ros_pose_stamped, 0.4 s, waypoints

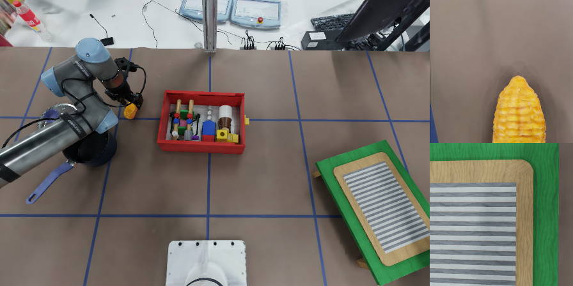R 265 -674 252, -3 8 -100, 30 -95 -8, 43. L 653 327 31, 2 0 -100, -21 -98 0, 62. Camera 188 -20 788, 36 -1 -93, 0 -100 1
right_pose: {position: {x: 0.2652, y: -0.6743, z: 0.2520}, orientation: {x: -0.987, y: -0.155, z: 0.008, w: 0.042}}
right_gripper: {position: 0.0433}
left_pose: {position: {x: 0.6526, y: 0.3266, z: 0.0309}, orientation: {x: -0.994, y: 0.107, z: -0.008, w: 0.000}}
left_gripper: {position: 0.0621}

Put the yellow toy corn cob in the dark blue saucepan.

right_pose: {position: {x: 0.2653, y: -0.6741, z: 0.2522}, orientation: {x: -0.987, y: -0.155, z: 0.008, w: 0.042}}
right_gripper: {position: 0.0436}
left_pose: {position: {x: 0.6517, y: 0.3247, z: 0.0177}, orientation: {x: -0.994, y: 0.108, z: -0.007, w: 0.000}}
left_gripper: {position: 0.0624}
